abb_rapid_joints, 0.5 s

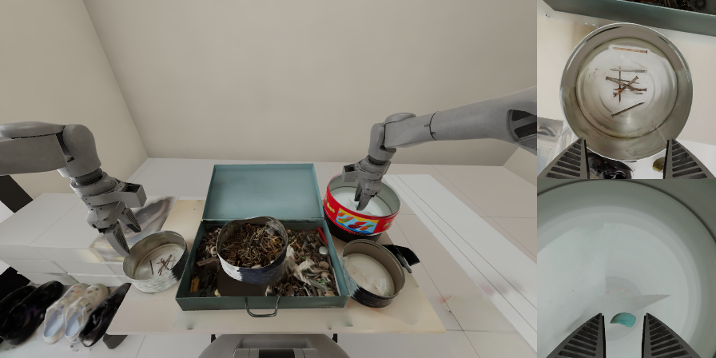R joints 53 -40 -133 -73 34 -28 48, 632 -351 116, 17 -9 -98, 98 -10 18, 38. L joints -67 88 131 -112 -4 33 -74, 419 445 162, 0 0 -100, -99 -17 0, 77. Base. Camera 45 24 682, 80 0 -60, 0 -100 0
T_ROB_R: MoveAbsJ [52.8,-40.0,-133.3,-72.8,33.9,-27.8,48.5], vmax, fine, tool0;
T_ROB_R: g_MoveTo 37.9;
T_ROB_L: MoveAbsJ [-67.0,87.8,131.5,-111.5,-4.4,32.5,-73.7], vmax, fine, tool0;
T_ROB_L: g_MoveTo 77.5;
Set_base [0.0,0.0,0.0];

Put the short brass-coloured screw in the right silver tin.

T_ROB_R: MoveAbsJ [64.3,-41.7,-134.9,-77.7,33.7,-29.3,56.6], vmax, fine, tool0;
T_ROB_R: g_MoveTo 39.0;
T_ROB_L: g_MoveTo 77.8;
